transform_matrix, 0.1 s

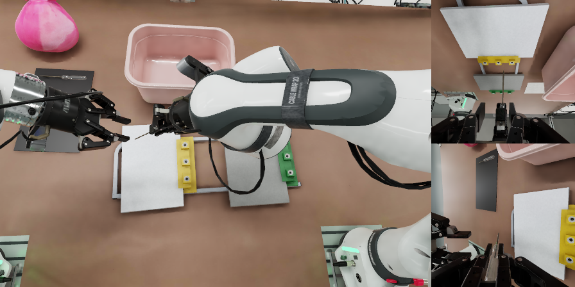R 290 56 237, 0 68 -73, 1 -73 -68, 10. L 286 128 256, 1 -75 -66, 100 1 1, 38. Camera 10 -9 859, 37 -11 -92, -4 -99 10
right matrix: 1.000 0.007 -0.004 0.290 0.008 -0.732 0.681 0.056 0.002 -0.681 -0.732 0.237; gripper: 0.010
left matrix: 0.004 1.000 0.012 0.286 0.657 0.006 -0.754 0.128 -0.754 0.011 -0.657 0.256; gripper: 0.038

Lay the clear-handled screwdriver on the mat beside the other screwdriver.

right matrix: 1.000 0.010 -0.012 0.287 0.015 -0.735 0.678 0.053 -0.002 -0.678 -0.735 0.237; gripper: 0.000
left matrix: -0.004 1.000 0.008 0.290 0.669 0.009 -0.743 0.099 -0.743 0.002 -0.669 0.231
